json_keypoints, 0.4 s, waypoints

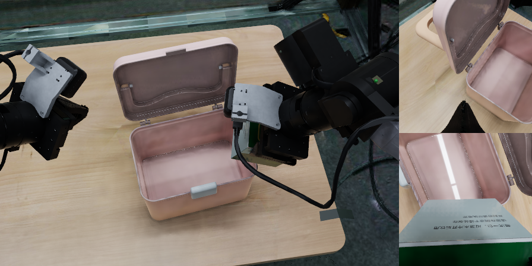R 363 -88 231, 31 37 -88, 94 -28 21, 67. L 413 183 272, 48 -58 -65, -76 -65 1, 0. Camera 56 51 802, 49 -7 -87, -14 -99 0
{"right": {"points": [326.4, -133.3, 335.7, 322.5, -76.5, 221.5, 404.0, -100.4, 239.8]}, "left": {"points": [354.7, 253.0, 350.3, 405.2, 176.7, 272.0, 420.4, 189.6, 271.8]}}

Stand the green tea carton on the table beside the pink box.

{"right": {"points": [304.3, -181.0, 326.4, 305.8, -133.6, 208.7, 369.3, -186.1, 217.5]}, "left": {"points": [354.6, 252.9, 350.2, 405.2, 176.7, 272.0, 420.5, 189.6, 271.8]}}
